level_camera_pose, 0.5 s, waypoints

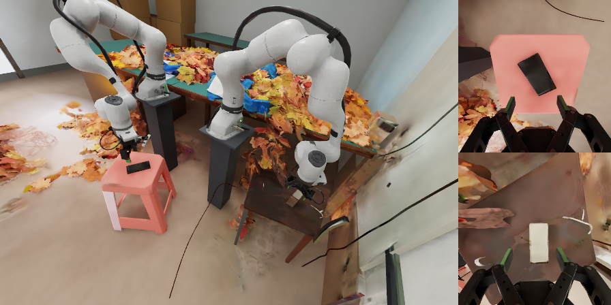R 464 742 565, 19 96 22, 70 2 -71, 86. L -465 722 720, -1 100 0, 3 0 -100, 85. Camera 832, 8 65 75, 99 -12 0
R616686391519596522570502429086 L384680430499600500503500400085

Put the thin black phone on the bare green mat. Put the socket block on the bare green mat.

R618692390520596521570501428086 L389689428500600500545500411085
